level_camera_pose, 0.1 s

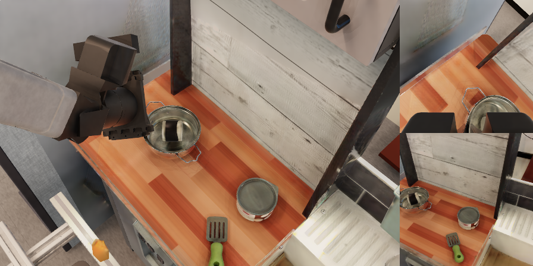R -92 636 428, 25 75 62, 96 -27 -6, 6. Camera 676, 0 83 55, 100 0 0
R477659357525575562596473494006

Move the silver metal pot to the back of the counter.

R480650360526571565595471493000
